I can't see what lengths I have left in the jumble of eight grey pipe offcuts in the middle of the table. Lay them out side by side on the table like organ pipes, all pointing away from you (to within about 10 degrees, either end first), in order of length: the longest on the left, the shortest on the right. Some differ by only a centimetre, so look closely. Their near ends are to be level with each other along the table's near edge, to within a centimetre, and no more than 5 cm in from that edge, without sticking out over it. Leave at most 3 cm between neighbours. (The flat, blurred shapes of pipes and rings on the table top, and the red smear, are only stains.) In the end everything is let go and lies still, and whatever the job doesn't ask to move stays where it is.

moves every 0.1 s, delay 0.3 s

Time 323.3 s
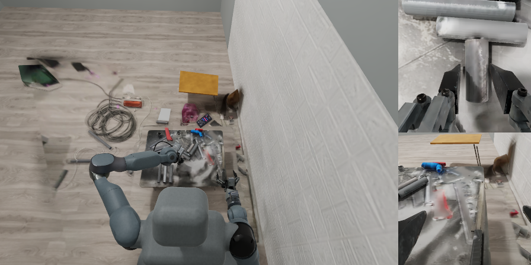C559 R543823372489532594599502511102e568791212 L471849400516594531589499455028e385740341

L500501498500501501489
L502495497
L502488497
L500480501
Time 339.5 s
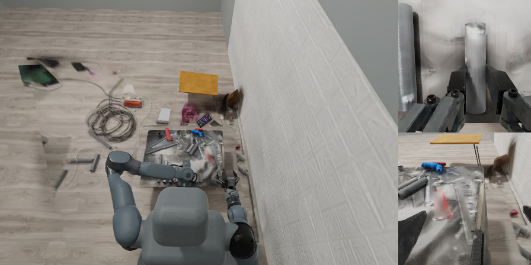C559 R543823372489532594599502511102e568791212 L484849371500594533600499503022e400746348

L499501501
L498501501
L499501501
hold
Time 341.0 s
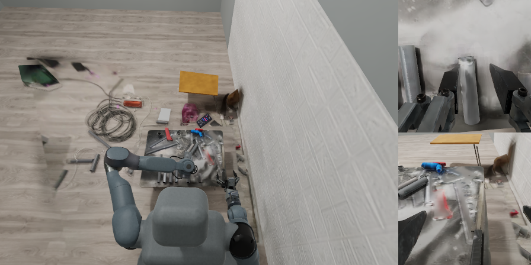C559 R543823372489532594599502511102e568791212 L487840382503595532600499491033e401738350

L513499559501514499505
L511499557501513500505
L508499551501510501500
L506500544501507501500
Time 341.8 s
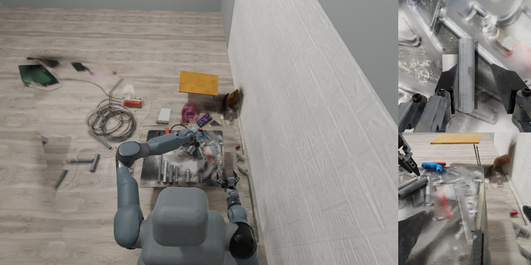C559 R543823372489532594599502511102e568791212 L498839425518594530588498452037e415735355

hold
hold
hold
L502507503500501500500
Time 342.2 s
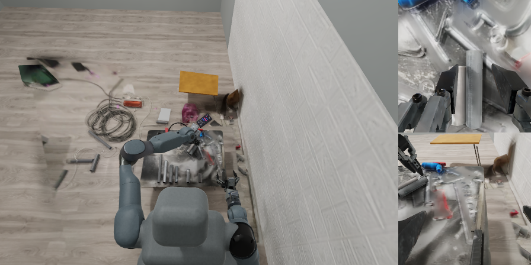C559 R543823372489532594599502511102e568791212 L497841429517594530588499452037e419733356

L504513505
L502519504
L502520503e516502502
L501516503e515498502
L498509503
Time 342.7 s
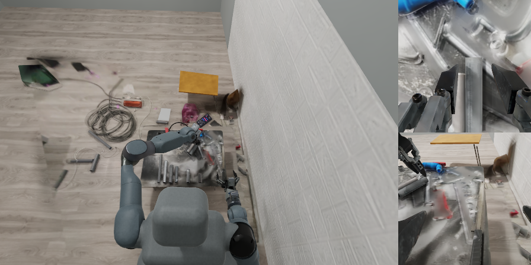C559 R543823372489532594599502511102e568791212 L499844430518593531587499451037e422734356

L497503503500500501472
L499502501500500500472
L500502499500501500481
L500502499500500500489
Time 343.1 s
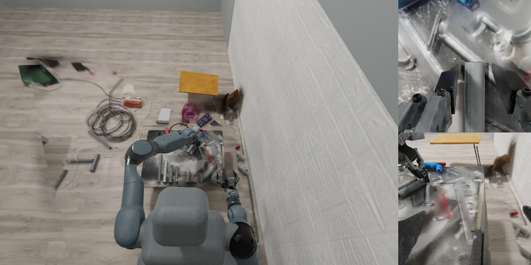C559 R543823372489532594599502511102e568791212 L500849432518594530587499451033e426735357

L499502498499500500489
L499502498499500500489
L499495499
L499489499
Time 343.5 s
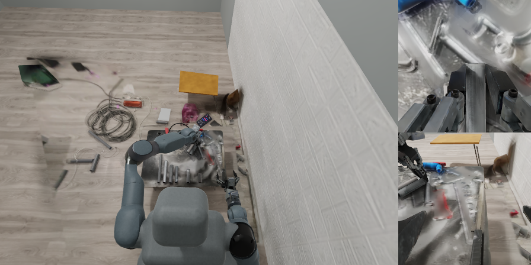C559 R543823372489532594599502511102e568791212 L500849432518594531587499451021e426735357

L500480500
L502475501e498478501
L502483501e501483500
L501493501
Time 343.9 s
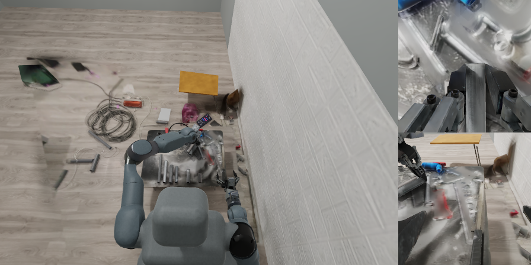C559 R543823372489532594599502511102e568791212 L499846431517594530587499451021e426733357

L501500498
L502499498
L502499499
L502499499
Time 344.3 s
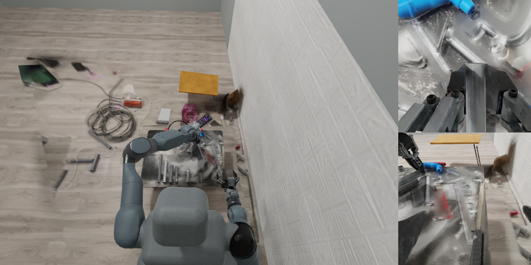C559 R543823372489532594599502511102e568791212 L499841432517594530587499451021e425729357

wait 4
L494499488500497500490
L487499476500495500490
L478500460499489500490
L475500451499484500490
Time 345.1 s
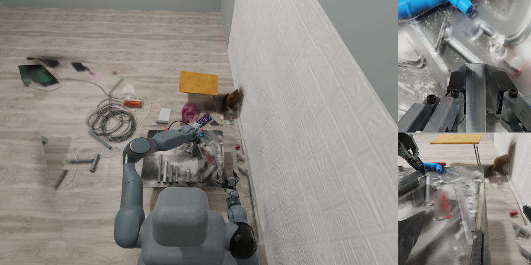C559 R543823372489532594599502511102e568791212 L499841431517594530588499452021e424728357

L475500443499483500490
L475499440499482500490
L474499440498482500490
L475499442498483500490e466520488
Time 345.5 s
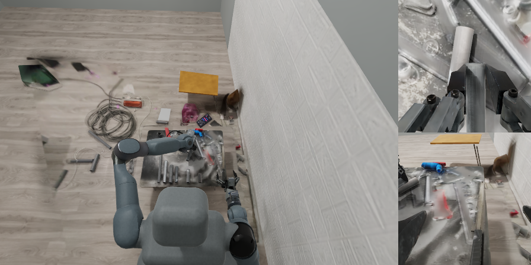C559 R543823372489532594599502511102e568791212 L489841416511594534596500471021e412726354

L477503451499488500490e468526487
L483510453498492499490
L489516469499496499490
L494522484
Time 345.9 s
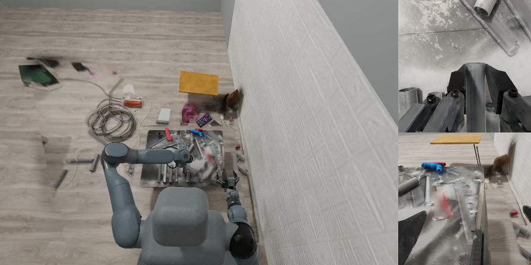C559 R543823372489532594599502511102e568791212 L478840394501594535600500498021e400729350

L495520493499500501505e497518497
L496514498e498516497
L498508501500499500514
L498504501500500500512
